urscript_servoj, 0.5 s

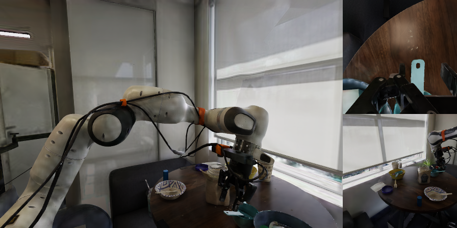R joints -8 28 -8 -75 -4 79 -14, 564 -171 106, -41 -1 -91, -1 100 0, 55. Camera 154 -572 460, 44 89 -8, 90 -44 -1
servoj([-0.1396, 0.4908, -0.1320, -1.3022, -0.0777, 1.3823, -0.2508])
rq_move(96)

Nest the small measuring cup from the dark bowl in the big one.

servoj([-0.1276, 0.3963, -0.1356, -1.3119, -0.0868, 1.2864, -0.2509])
rq_move(1)
